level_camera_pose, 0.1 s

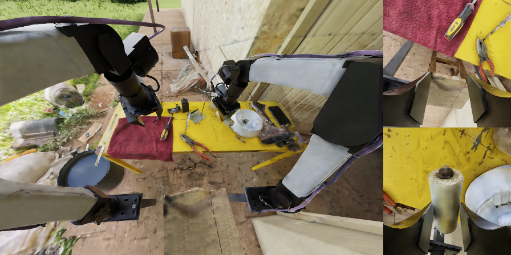R 180 425 342, -9 99 13, 86 2 51, 40. L -146 321 241, -7 96 27, 88 -7 46, 56. Camera 515, 2 84 55, 100 -2 0
R545606335491599513586502551040 L464580310493596527588493546056

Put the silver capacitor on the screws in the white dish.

R554601335494598517594500535000 L470586310490597523583496556056
